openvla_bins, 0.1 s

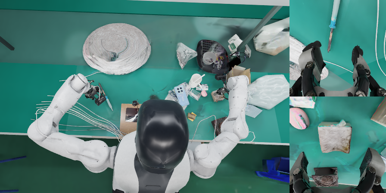R 576 -25 1327, -2 25 97, 98 -21 7, 111. L -337 -12 1233, 19 26 95, -74 67 -4, 57. Camera 1330, 1 -31 -95

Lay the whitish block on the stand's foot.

128 131 138 128 128 128 234 128 128 128 128 128 128 119
